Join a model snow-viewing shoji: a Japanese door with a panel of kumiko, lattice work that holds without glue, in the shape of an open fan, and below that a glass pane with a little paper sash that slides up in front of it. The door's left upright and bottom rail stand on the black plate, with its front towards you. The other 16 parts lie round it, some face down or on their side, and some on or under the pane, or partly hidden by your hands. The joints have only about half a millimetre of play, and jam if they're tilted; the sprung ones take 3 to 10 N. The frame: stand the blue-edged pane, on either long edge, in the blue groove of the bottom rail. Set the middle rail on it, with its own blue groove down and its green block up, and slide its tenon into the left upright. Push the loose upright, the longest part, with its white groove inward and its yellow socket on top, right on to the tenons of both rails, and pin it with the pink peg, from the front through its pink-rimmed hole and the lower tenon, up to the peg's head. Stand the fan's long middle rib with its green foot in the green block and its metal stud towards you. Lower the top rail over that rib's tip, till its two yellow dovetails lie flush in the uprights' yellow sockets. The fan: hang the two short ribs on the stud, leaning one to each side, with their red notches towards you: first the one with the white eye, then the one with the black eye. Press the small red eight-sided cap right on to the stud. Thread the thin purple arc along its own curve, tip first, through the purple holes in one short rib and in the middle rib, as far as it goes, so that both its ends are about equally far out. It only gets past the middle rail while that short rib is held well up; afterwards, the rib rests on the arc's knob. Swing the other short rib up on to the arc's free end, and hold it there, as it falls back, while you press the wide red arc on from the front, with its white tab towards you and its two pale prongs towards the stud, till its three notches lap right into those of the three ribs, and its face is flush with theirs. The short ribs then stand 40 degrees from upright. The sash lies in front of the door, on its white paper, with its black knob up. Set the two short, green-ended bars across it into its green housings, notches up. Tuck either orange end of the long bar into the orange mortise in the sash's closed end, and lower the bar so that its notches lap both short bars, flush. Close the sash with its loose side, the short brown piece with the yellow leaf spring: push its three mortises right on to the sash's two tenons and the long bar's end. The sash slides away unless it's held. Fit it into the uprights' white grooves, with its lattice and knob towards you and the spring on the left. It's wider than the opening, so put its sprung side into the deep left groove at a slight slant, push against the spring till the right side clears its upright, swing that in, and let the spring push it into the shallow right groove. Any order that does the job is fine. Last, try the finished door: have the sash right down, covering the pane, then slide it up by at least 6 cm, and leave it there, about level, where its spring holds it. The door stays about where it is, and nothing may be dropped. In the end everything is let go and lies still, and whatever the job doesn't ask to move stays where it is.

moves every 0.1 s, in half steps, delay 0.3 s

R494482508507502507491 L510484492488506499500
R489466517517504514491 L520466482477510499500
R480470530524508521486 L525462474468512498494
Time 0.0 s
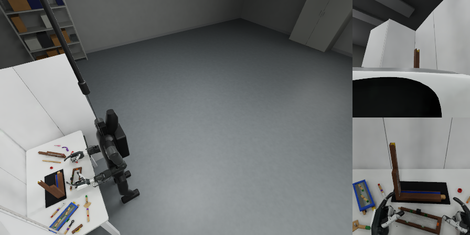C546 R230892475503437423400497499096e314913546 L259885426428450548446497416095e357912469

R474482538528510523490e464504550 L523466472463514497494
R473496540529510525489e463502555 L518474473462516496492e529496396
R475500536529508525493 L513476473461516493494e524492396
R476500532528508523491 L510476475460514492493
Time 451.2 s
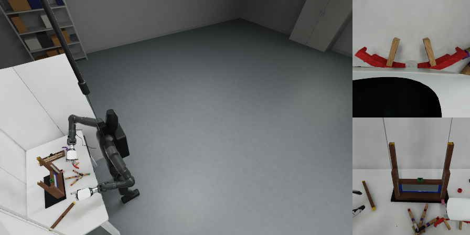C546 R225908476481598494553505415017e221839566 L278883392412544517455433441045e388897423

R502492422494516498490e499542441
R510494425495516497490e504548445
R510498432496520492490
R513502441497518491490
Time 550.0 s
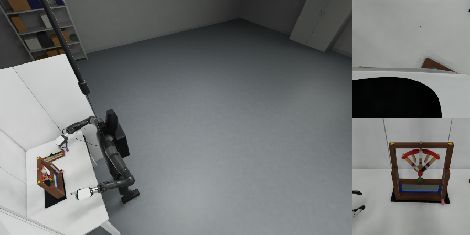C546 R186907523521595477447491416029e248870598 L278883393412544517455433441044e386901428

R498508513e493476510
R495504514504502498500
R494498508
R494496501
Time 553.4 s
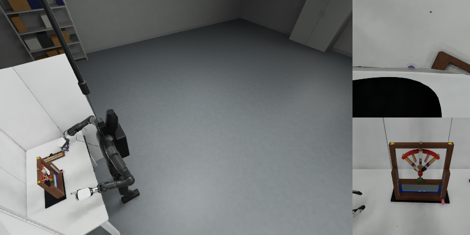C546 R185918526523595480445496416016e248869598 L278883393412544517455433441044e386901428

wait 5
R500484500
R500470500
R496436499
R487406501499500504490
R475386483497498519490
R469384467494496530490
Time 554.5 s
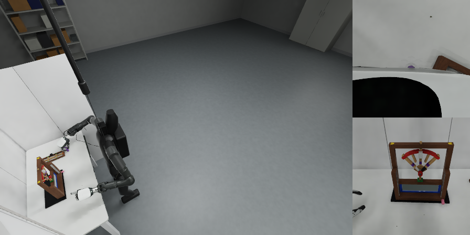C546 R187915526526595481446498416016e247867598 L278883393412544517455433441044e386901428

R475396452494492534490
R480408443493490536490
R488420439490490537490
R493428435488490535490
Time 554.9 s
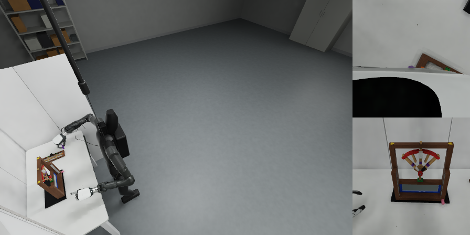C546 R183896520511597479450488415016e244863598 L278883393412544517455433441044e386901428

R501438433489490534490
R504442433488490535490
R514448430485490533490
R520454431484490530490
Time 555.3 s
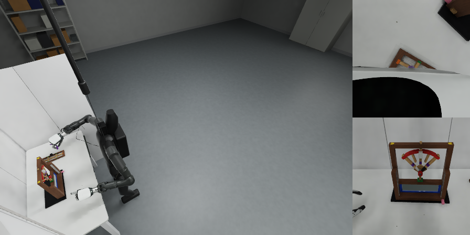C546 R181883509488596474460472413016e242865594 L278883393412544517455433441044e386901428

R527460431484490530490
R529462432484492530490
R521478459489494517490
R524478458487494515490e511544466
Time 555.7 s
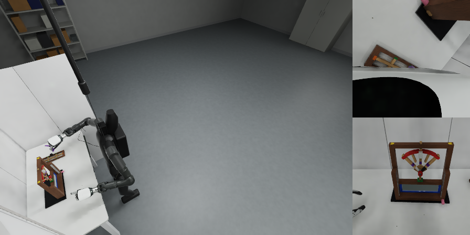C546 R183874496468588465474456414016e241870588 L278883393412544517455433441044e386901428

R524470454486496524490e517556456
R526478462487496515490
R530484462487494515490
R534476457483496525490
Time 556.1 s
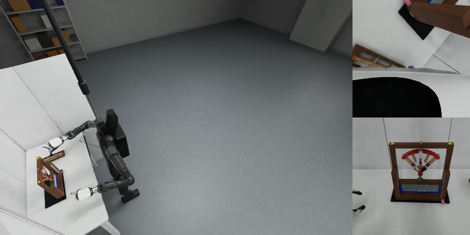C546 R188869486456578456485446417016e242878582 L278883393412544517455433441044e386901428

R529486464487496515490e524546461
R537492462488496514490e532552456
R538482461485498522490
R531488468487496515490
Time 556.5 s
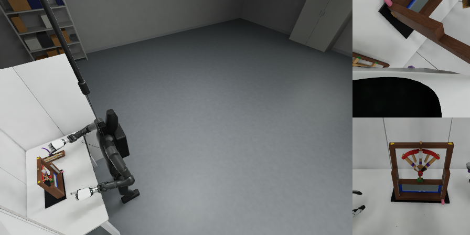C546 R194865478449568448496437422016e245886574 L278883393412544517455433441044e386901428

R535492466487496515490e535542459
R540488462484500523490e549552446
R534496467488498514490
R535504466491498513490
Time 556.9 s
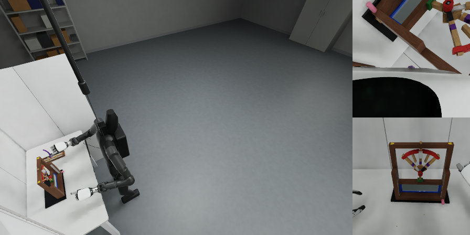C546 R200862471440555442507431427016e251894566 L278883393412544517455433441044e386901428

R537498462490502525490
R537504462493500517490e549536449
R535516459496498517490e553534446
R532520456497502522490
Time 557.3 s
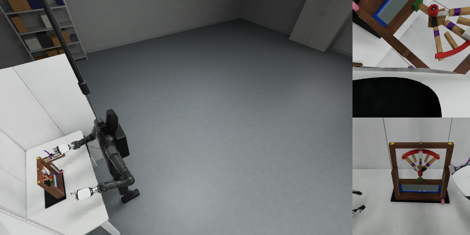C546 R209860464432540438519428433016e258901557 L278883393412544517455433441044e386901428

R526522462499502516490
R522532457504500515490
R518538452509500523490e536514454
R517540453509498518490e540514452
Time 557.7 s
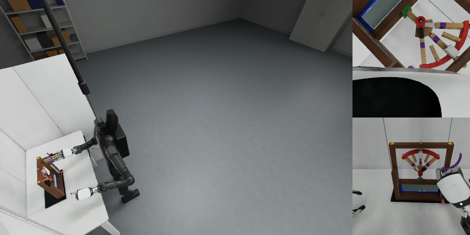C546 R216862455428529437529430434016e266906548 L278883393412544517455433441045e386901428

R504548459511500512490
R492556461515502517490
R491556463516500516490
R487556465517498514490e496496473
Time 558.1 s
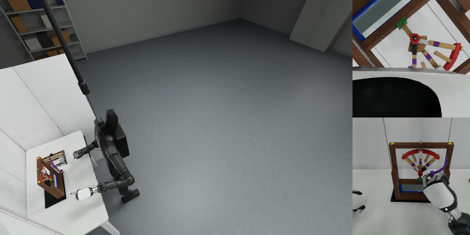C546 R221869446425522438539439431016e270908540 L278883393412544517455433441045e386901428

R479556471517498514490e495494475
R470554480516502508490
R472536488513504506490
R475526495508502506490
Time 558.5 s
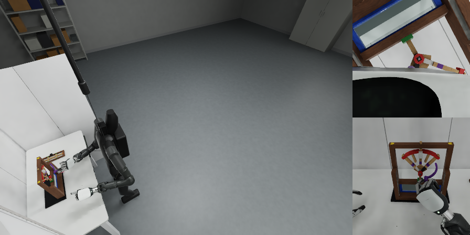C546 R220881438424521439547452426016e270907537 L278883393412544517455433441045e386901428

R477520499507500504490
R474522502508502503490
R476516503507502504490
R478512504507502504490
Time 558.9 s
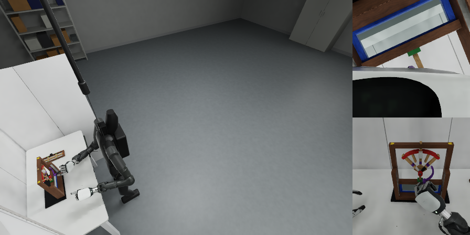C546 R217887436423523440548459422016e268906534 L278883393412544517455433441045e386901428

R478510504505502503490
R481510504
R481510504505502503490
R479510505505504503490
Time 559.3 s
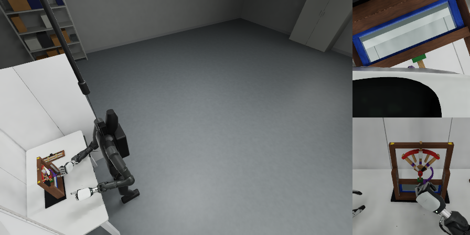C546 R214890435422524442548463421016e266905534 L278883393412544517455433441045e386901428

R484504506
R488502507
R491498506
R491498506
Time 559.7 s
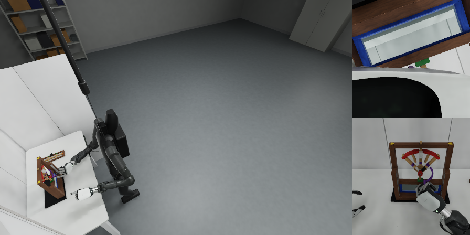C546 R212893435422524443548465420016e265905533 L278883393412544517455433441045e386901428

R491498506
R489500505
R491498506
R495498504
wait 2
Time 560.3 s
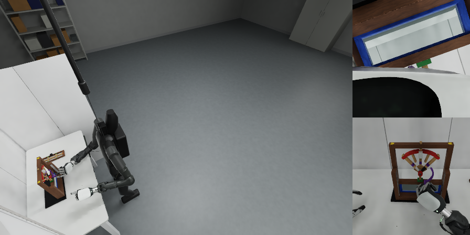C546 R212893436421524443548466419016e265905534 L278883393412544517455433441045e386901428

hold
R501500503500498500490
R502500504502496501490
R495498497
R490496491
R486494488
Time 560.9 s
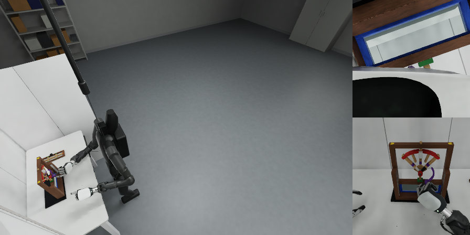C546 R211892436421524443548467419016e264904534 L278883393412544517455433441045e386901428

R491496492
R493498493
R491498492
R490498491
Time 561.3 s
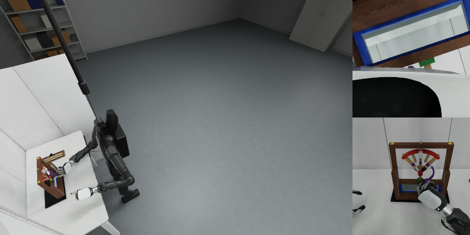C546 R209892435421524443549468419016e262903533 L278883393412544517455433441045e386901428

R491498489
R496498492
R501498496
R504496498
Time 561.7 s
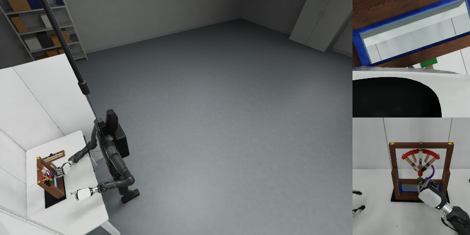C546 R207892434421524443549468419016e261902531 L278883393412544517455433441045e386901428

R504498498
hold
hold
hold
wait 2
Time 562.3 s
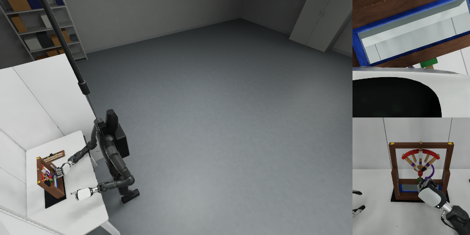C546 R206892434422524443549467419016e260902531 L278883393412544517455433441045e386901428

hold
R503504499502500501490
R504506498505498503490
R503506499507498504490
R501506498508500506490
R497502501508500506490
R499500502507500504490
R498500503507500504490
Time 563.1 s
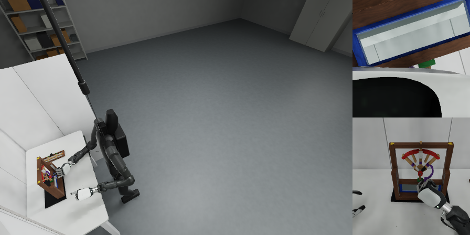C546 R207892433422524442550470419016e260902531 L278883393412544517455433441045e386901428

R496500502508500506490
R496502502508502506490
R496498502507502504490
R499498502507500504490e482492517
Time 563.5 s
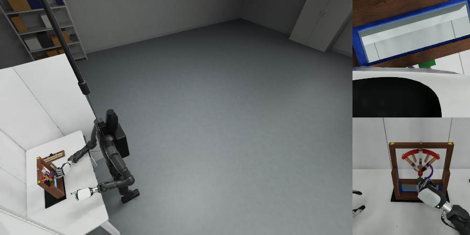C546 R207892433422525443551474418016e259901532 L278883393412544517455433441045e386901428

R498500503508500506490e478490519
R497498505510500507490
R498496503508500506490
R498496503507500504490
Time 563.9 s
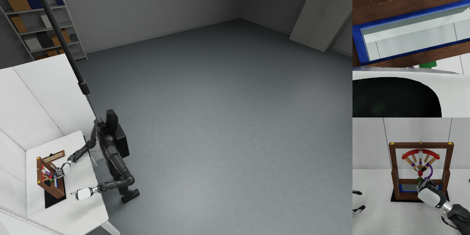C546 R207892434421525445551478417016e257901534 L278883393412544517455433441045e386901428

R496498502508500506490
R496498502508500506490e478488514
R495496504507500507490e477486516
R498496503506500506490
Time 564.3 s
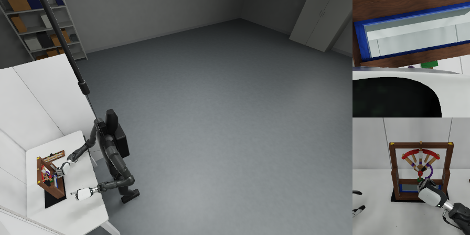C546 R207892434420526445552483416016e255899536 L278883393412544517455433441045e386901428

R498498503507500504490
R498498503507500504490
R495498504507500504490
R495498504505502503490e479486513
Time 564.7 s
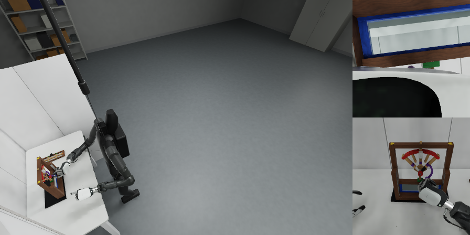C546 R207891434420526446552487416016e252898538 L278883393412544517455433441045e386901428

R496500502e483488510
hold
hold
hold
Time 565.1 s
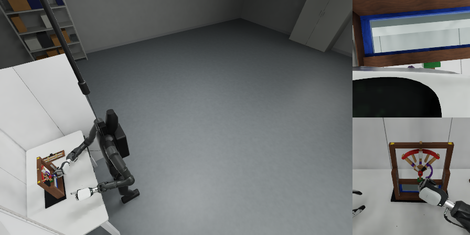C546 R206891435419526447552490415016e250897540 L278883393412544517455433441045e386901428

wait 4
R499498502505500503490
R498496503508500506490
R497494505510500507490
R499492504510500507490
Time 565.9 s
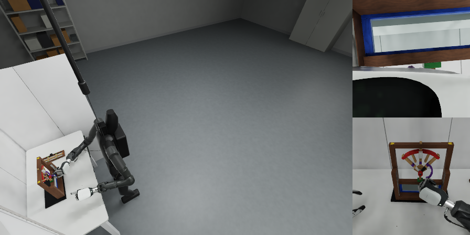C546 R206891435419526448552492415016e249896541 L278883393412544517455433441045e386901428

R501492503512498508490e469474518
R501490503510498509490e464470517
R499490502510498509490
R501492503510498507490
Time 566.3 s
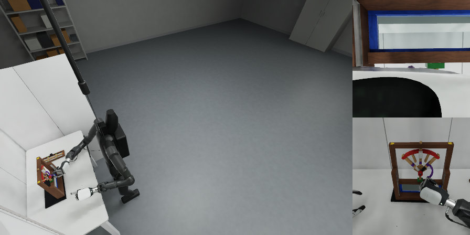C546 R205891436418527450552500415016e246894543 L278883393412544517455433441045e386901428

R502490501510498507490
R502490501510498507490e471470511
R503488499510498507490e467466509
R503488499510498509490
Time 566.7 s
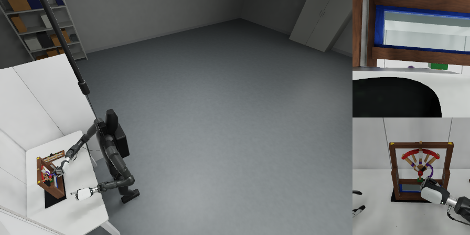C546 R204890437416526452552509415016e241889546 L278883393412544517455433441045e386901428

R504486498509498508490
R505486496508498506490
R507486497507498507490e473466504
R506484499509498508490e471462504
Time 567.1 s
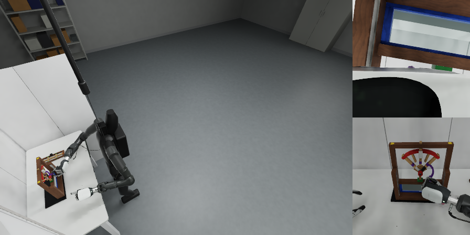C546 R204890438415527455551518416016e236884548 L278883393412544517455433441045e386901428

R507482497510496509490
R502484497509496508490
R500488500508498506490
R499490502508500506490
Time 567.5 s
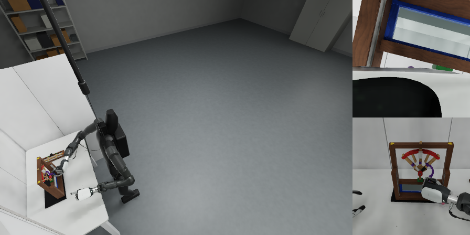C546 R204888438414526456550527418016e233879548 L278883393412544517455433441045e386901428

R502490501505500503490e483472500
R503492499e487478501
R502492497
R502494497
